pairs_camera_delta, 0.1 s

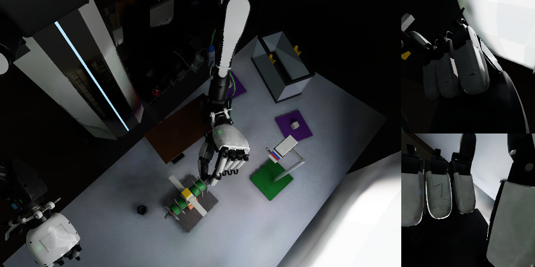R -364 289 669, 8 30 95, -62 -73 28, 46, tips 39 103 69, 40 33 75, 23 74 8, 39 72 -5, 53 72 -17. L 20 118 685, -69 70 -21, 51 26 -82, 28, tips 30 -99 71, 31 -45 74, 19 -74 9, 32 -73 -5, 47 -73 -20. Camera 857, 0 -36 -93

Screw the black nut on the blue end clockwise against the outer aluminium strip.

R: position x=+0 y=+0 z=+0 rotation rx=+0.1 ry=+0.1 rz=+0.0 grip=+4 thumb thumb_x=+0 thumb_y=+0 thumb_z=+0 index index_x=+0 index_y=+1 index_z=+0 | L: position x=+0 y=+2 z=+2 rotation rx=-2.6 ry=+1.2 rz=-1.0 grip=+30 thumb thumb_x=-1 thumb_y=-6 thumb_z=+2 index index_x=+0 index_y=+6 index_z=+2
